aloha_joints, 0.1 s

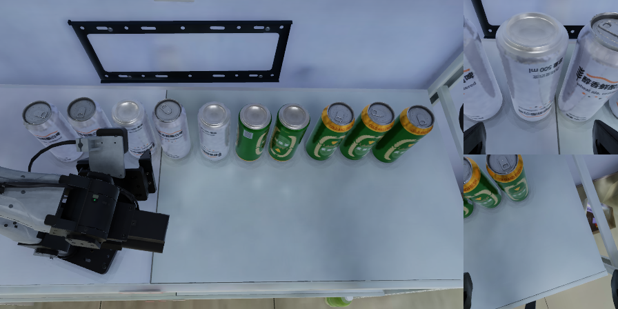R joints -12 77 97 -83 -7 -12, 278 -349 309, 46 2 -89, 4 -100 -1, 98. L joints -77 63 35 -73 -60 -105, 168 231 146, 82 28 -49, 35 -93 5, 75. Camera -22 -20 713, 42 11 -90, 33 -94 4
[-1.344, 1.093, 0.619, -1.278, -1.046, -1.837, 0.77, -0.211, 1.347, 1.697, -1.450, -0.117, -0.217, 1.00]

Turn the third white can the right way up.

[-1.319, 1.076, 0.600, -1.232, -1.077, -1.721, 0.75, -0.211, 1.347, 1.697, -1.450, -0.117, -0.217, 1.00]
